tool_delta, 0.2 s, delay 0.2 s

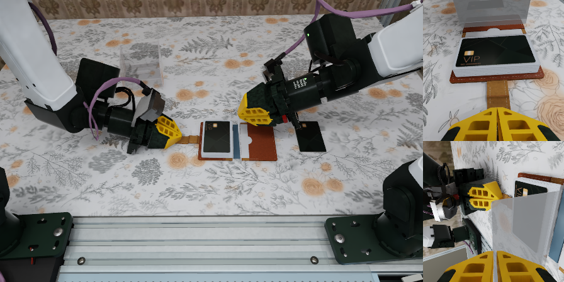R 53 370 370, -90 44 3, 44 90 -2, 2. L -85 444 378, 93 37 -4, -5 4 -100, 0. Camera 457, -2 77 63, 100 2 0

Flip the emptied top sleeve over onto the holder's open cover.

R497515487508498500499 L490507498500495494500
